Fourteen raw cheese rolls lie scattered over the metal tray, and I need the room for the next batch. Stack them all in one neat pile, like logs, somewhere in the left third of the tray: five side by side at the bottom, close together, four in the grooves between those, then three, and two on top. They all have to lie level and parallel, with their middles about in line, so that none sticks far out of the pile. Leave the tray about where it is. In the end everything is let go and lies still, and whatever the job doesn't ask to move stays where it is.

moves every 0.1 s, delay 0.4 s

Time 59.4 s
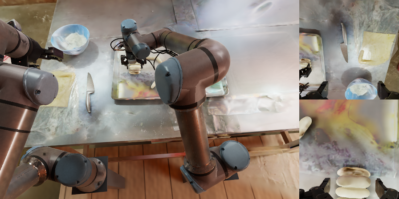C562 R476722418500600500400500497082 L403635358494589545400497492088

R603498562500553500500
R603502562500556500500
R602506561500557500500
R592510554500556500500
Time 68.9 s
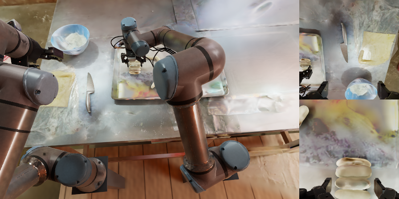C562 R475724422500600499400500498078 L403635358494589545400497492087

R611494465501534500500
R615499463501537501500
R614503462501539501500
R613506463501540501500
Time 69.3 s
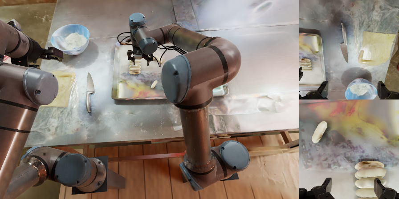C562 R491717417501600499401501512078 L403635358494589545400497492087

R601508466500539500500
R590510470500537500500
R569511477500533500500
R551511483500529500500
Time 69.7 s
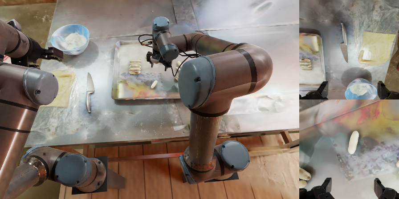C562 R519717408500600500409500542078 L403635358494589545400497492087

R532508490500520500500
R519505494501513500500
R510503498501507500500
R505501499501503500500
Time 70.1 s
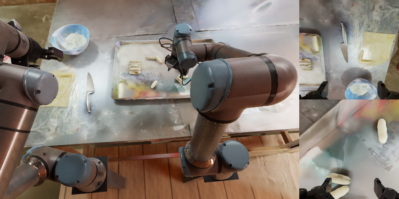C562 R540720401500600500427500568078 L403635358494589545400497492087

R503500500
R502499501
R501499501
hold
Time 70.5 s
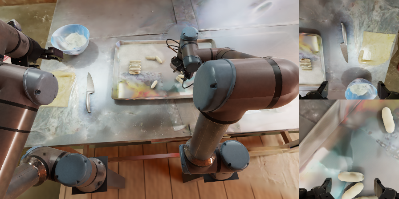C562 R543721400500600500433500574078 L403635358494589545400497492087

hold
hold
hold
R501503500
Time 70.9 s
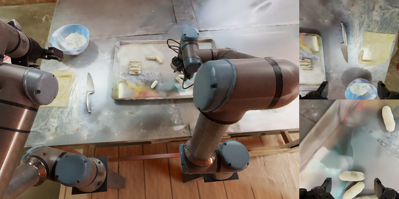C562 R544721400500600500433500574078 L403635358494589545400497492087

R501507500
R501515500
R501524499
R501529499
R500530499
R500527499
R500522499
R500516499
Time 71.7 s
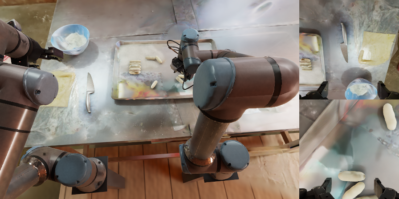C562 R544724400500600501433499574078 L403635358494589545400497492087

R500510499
R500506499
R500504499
R500503499
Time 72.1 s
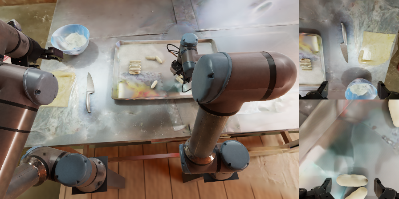C562 R544730400500600501433499574078 L403635358494589545400497492087

R500502499
R500502499
hold
hold
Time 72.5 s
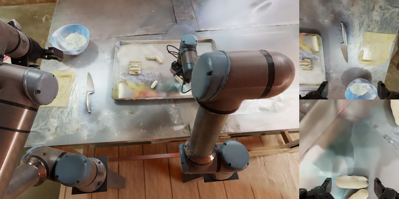C562 R544731400500600501433499574078 L403635358494589545400497492087

hold
hold
hold
R500499500500500500460
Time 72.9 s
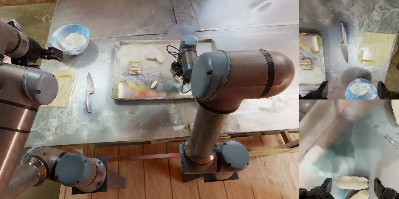C562 R544732400500600500433500574078 L403635358494589545400497492087

R500499500500500500460
R500499500500500500460
hold
R500499500500500500460
R500499500500500500460
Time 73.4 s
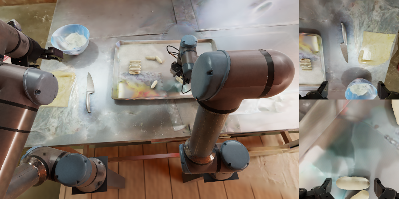C562 R544732400500600500433500574077 L403635358494589545400497492087

R500493500500500500460
R500488501500500500460
R498473502
R495461503500498500490
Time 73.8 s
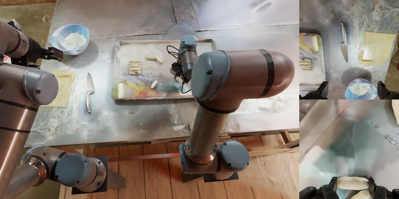C562 R544732400500600500433500574058 L403635358494589545400497492087

R475456513500493500490
R454455521500488500490
R431464532500482500490
R415473539500477500490
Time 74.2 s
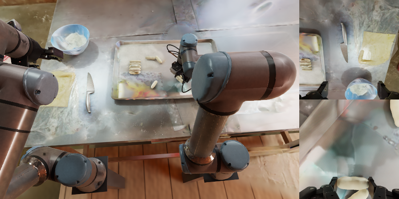C562 R543726400500600500433500574058 L403635358494589545400497492087

R404485544500472500490
R397492547500469500490
R394498548500467500490
R393502548500465500490
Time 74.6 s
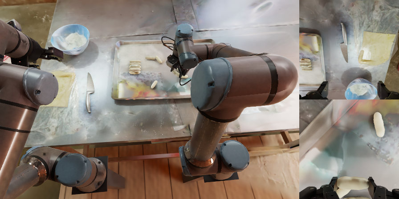C562 R530717407500600500424500565058 L403635358494589545400497492087

R395505547500465500490
R398508545500465500490
R409510540500467500490
R420511535500469500490
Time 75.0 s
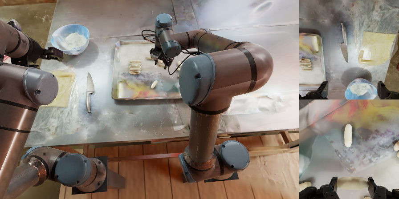C562 R509715418500600500411500545058 L403635358494589545400497492087

R439511526500473500490
R454512519500476500490
R471509512500483500490
R482507507500489500490
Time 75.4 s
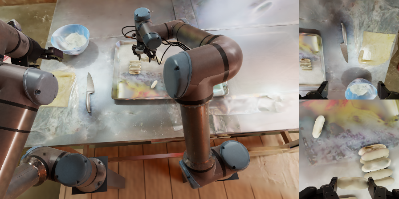C562 R483717429500600500401500516058 L403635358494589545400497492087

R490505503500494500490
R495504501500497500490
R497503500
R498503500
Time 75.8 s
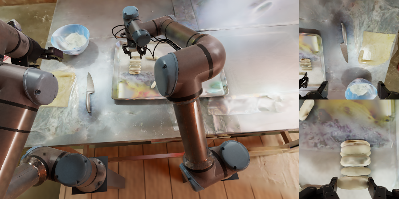C562 R475718433500600500400500500058 L403635358494589545400497492087

R499502500
hold
hold
hold
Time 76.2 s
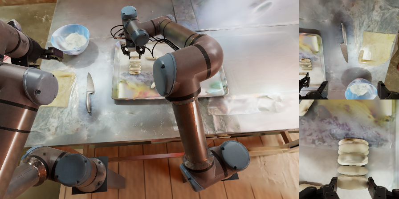C562 R474719433500600500400500498058 L403635358494589545400497492087

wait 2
R500501497
R500502494
R501507490
R501511488
R500513489
R500515491
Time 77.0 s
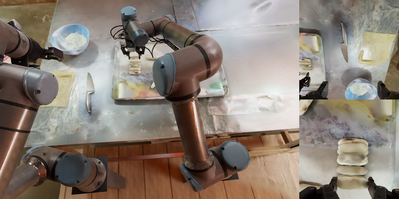C562 R474720433500600500400500498058 L403635358494589545400497492087

R500514493
R500513495
R500511496
R500509497
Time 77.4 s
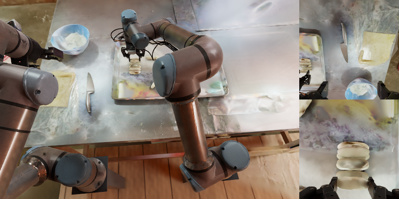C562 R474723431500600500400500498058 L403635358494589545400497492087

R500507498
R500504499
R500503499
hold
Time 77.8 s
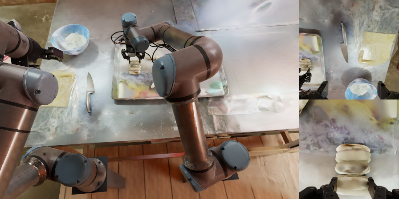C562 R474726430500600500400500498058 L403635358494589545400497492087

hold
R501500499499499500519
R501500499499499500519
R500500500499499500519
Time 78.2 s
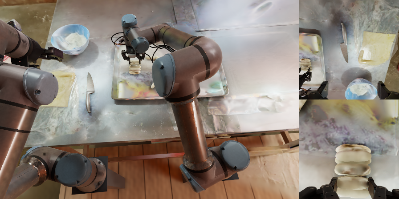C562 R474727429500600500400500498058 L403635358494589545400497492087

R500499500500500500519
R500493501500500500514
R500487501
R506475499
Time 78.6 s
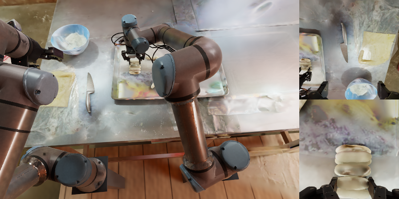C562 R474727429500600500400500497063 L403635358494589545400497492087

R512464498
R535463492501502500500
R556467485
R578476478501504500500
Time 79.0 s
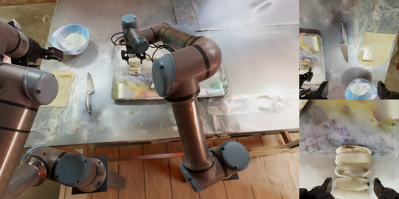C562 R474726429500600499400500497077 L403635358494589545400497492087

R593484474501504500500
R602491471501505500500
R607496469500505500500
R609500468500506500500
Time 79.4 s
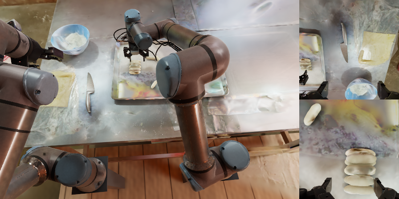C562 R483718426500600499400500498077 L403635358494589545400497492087

R610502467500506500500
R607505468501506500500
R604507469501506500500
R592509472501506500500
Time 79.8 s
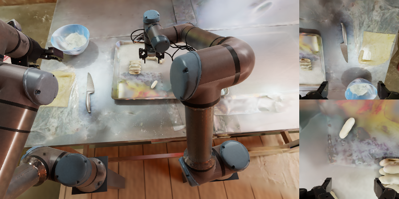C562 R511716418500600499400500503077 L403635358494589545400497492087

R581510475501506500500
R561510481501505500500
R545511486500504500500
R528508492500503500500
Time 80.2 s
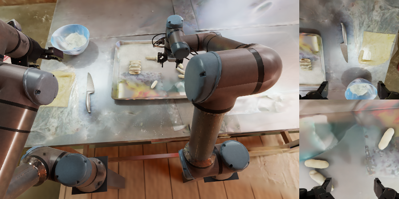C562 R536718411500600499400500508077 L403635358494589545400497492087

R516505495
R509502498
R504500499
R502499500
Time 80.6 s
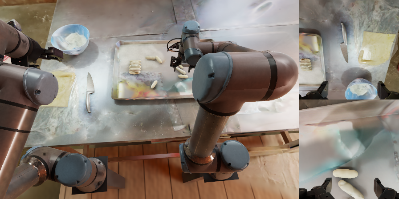C562 R547720407500600499401500511077 L403635358494589545400497492087

hold
hold
hold
hold
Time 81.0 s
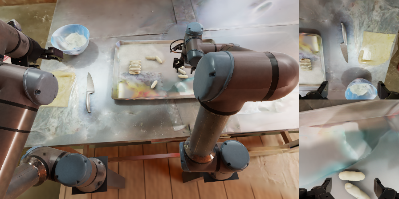C562 R549721407500600499401500512077 L403635358494589545400497492087

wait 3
R500504500
R500508500
R500516500
R500525500
R500529499
R500530499
R500526499
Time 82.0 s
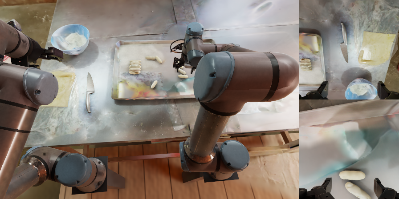C562 R549721407500600500401500512077 L403635358494589545400497492087

R500522499
R500515500
R500510500
R500506500
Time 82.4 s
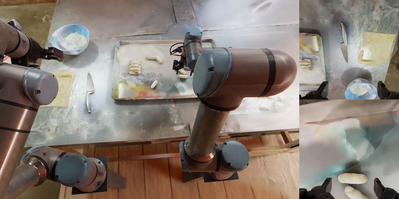C562 R549728407500600500401500512077 L403635358494589545400497492087

R500504499
R500503499
R500502499
hold
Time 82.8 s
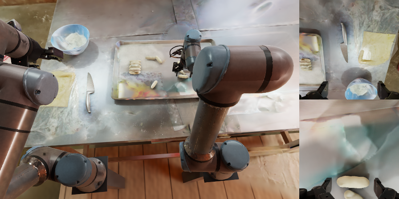C562 R549731407500600500401500512077 L403635358494589545400497492087

hold
hold
hold
R500499500501501500460
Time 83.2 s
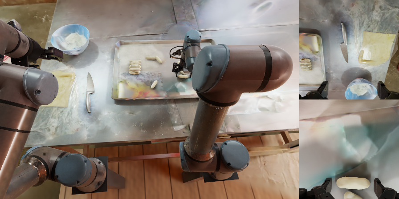C562 R549732407500600500401500512077 L403635358494589545400497492087

R500499500501501500460
R500499500501501500460
hold
R500498501500500500460
R500499501500500500460
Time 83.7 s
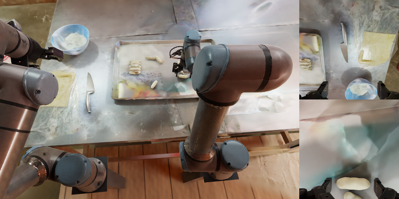C562 R549732407500600500401500512077 L403635358494589545400497492087

R500493501500500500460
R500487501500500500460
R497472502
R493459503
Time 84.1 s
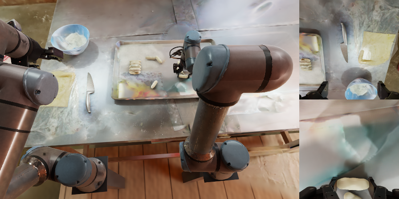C562 R549732407500600500401500513058 L403635358494589545400497492087

R471455512500498500490
R448455521500497500490
R425465531500496500490
R408474538500495500490
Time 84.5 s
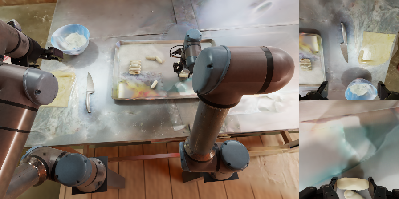C562 R549726407500600500401500513058 L403635358494589545400497492087

R397486542499494500490
R390493544499494500490
R387499545499494500490
R386502545499493500490
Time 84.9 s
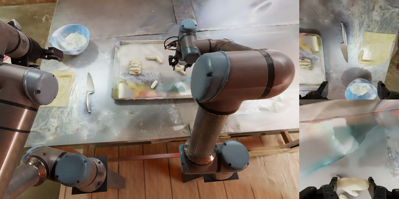C562 R534716414500600501401500510058 L403635358494589545400497492087

R388506544500493500490
R390508543500493500490
R402510538500494500490
R413511533500494500490
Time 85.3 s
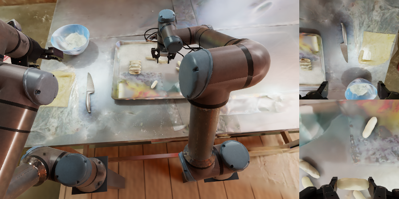C562 R508715426500600500400500505058 L403635358494589545400497492087

R433512525499495499490
R450512518499496499490
R468510511499497499490
R481508506
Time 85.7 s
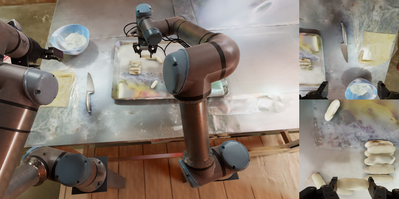C562 R486716435500600501400500501058 L403635358494589545400497492087

R490506502
R495505500
R497504499
R498503499
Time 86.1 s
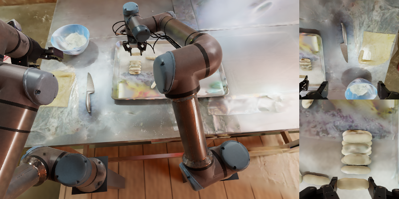C562 R475718439500600500400500498058 L403635358494589545400497492087

R499502499
hold
hold
hold
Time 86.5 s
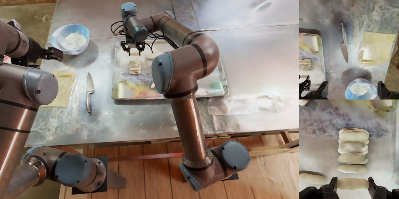C562 R474719440500600500400500497058 L403635358494589545400497492087

hold
R501501497
R501502493
R501506489
R501509486
R500512487
R500515489
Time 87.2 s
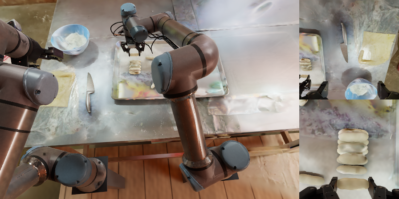C562 R474720439501600499400501497058 L403635358494589545400497492087

R500515492
R500514495
R500510496
R500508497
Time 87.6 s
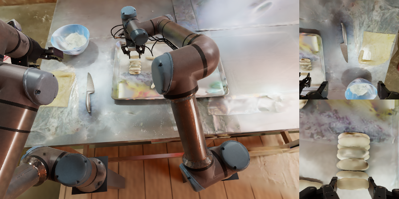C562 R474723436501600499400501497058 L403635358494589545400497492087

R500506498
R499504499
R499502499
hold
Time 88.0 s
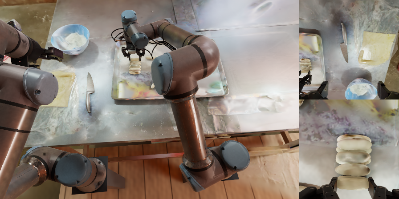C562 R474726435500600500400500497058 L403635358494589545400497492087

hold
R500501500500500501529
R500500500500500501529
R500500500500500501529
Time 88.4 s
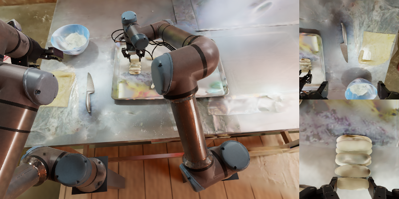C562 R474726434500600500400500497058 L403635358494589545400497492087

R500499501500500500529
R501492501501500500522
R501485501501500500507
R510473499501501500500
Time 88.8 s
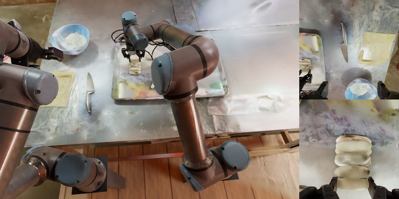C562 R474727434500600500400500497073 L403635358494589545400497492087

R520461497500503500500
R546463491500509500500
R571469484500514500500
R592479479500520500500
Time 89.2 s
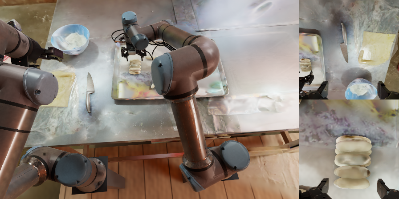C562 R474724434500600500400500497087 L403635358494589545400497492087

R607488475500525500500
R615495473500529500500
R620500472500532500500
R619504472500534500500
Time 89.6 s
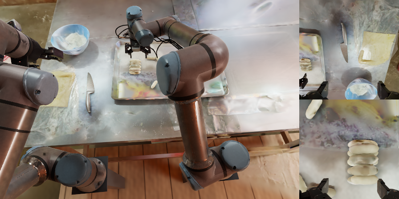C562 R486717432500600500400500505087 L403635358494589545400497492087

R618508472500534500500
R606511474500533500500
R594513477500532500500
R572514482500528499500
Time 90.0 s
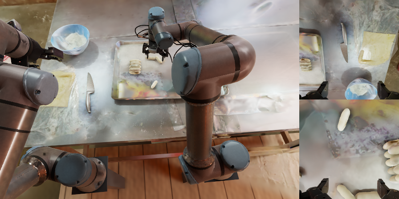C562 R514716425500600500404500529087 L403635358494589545400497492087

R553514487500525499500
R533510491500517499500
R519506495500511500500
R510503497501506500500
